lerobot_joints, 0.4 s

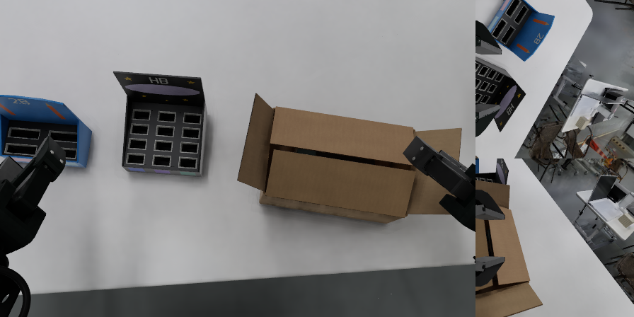R joints -8 -8 -20 -119 -108 71 -69, 464 -213 242, 69 30 -66, -19 -80 -57, 46. L joints -6 2 28 -133 94 79 68, 455 264 271, 81 -8 -59, 24 -86 45, 60. Camera 326 28 803, 24 -1 -97, 0 -100 0
{"right_j1.pos": -7.5, "right_j2.pos": -8.4, "right_j3.pos": -19.6, "right_j4.pos": -119.3, "right_j5.pos": -108.0, "right_j6.pos": 70.9, "right_j7.pos": -68.9, "right_grip.pos": 43, "left_j1.pos": -6.3, "left_j2.pos": 1.6, "left_j3.pos": 28.0, "left_j4.pos": -132.5, "left_j5.pos": 94.3, "left_j6.pos": 78.6, "left_j7.pos": 67.6, "left_grip.pos": 57}

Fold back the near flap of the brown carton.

{"right_j1.pos": -13.2, "right_j2.pos": -26.3, "right_j3.pos": -9.8, "right_j4.pos": -107.0, "right_j5.pos": -129.7, "right_j6.pos": 66.6, "right_j7.pos": -77.3, "right_grip.pos": 42, "left_j1.pos": -11.1, "left_j2.pos": 18.7, "left_j3.pos": 15.1, "left_j4.pos": -121.9, "left_j5.pos": 117.8, "left_j6.pos": 60.0, "left_j7.pos": 89.8, "left_grip.pos": 56}
